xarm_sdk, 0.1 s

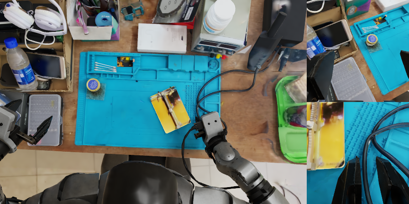R 195 -153 27, 63 31 -71, 45 -89 1, 20. L 160 281 217, 73 -32 -60, -36 -93 5, 80. Camera 152 15 853, 9 -2 -100, 10 -99 3
right.set_servo_cartesian([195.0, -152.7, 27.1, 179.6, -44.4, 27.1])
right.set_gripper_position(208)
left.set_servo_cartesian([160.1, 280.7, 217.4, 175.3, -52.9, -17.5])
left.set_gripper_position(850)

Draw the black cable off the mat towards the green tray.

right.set_servo_cartesian([193.0, -150.2, 18.5, 179.9, -44.4, 27.3])
right.set_gripper_position(204)
left.set_servo_cartesian([160.1, 280.7, 217.5, 175.4, -52.9, -17.6])
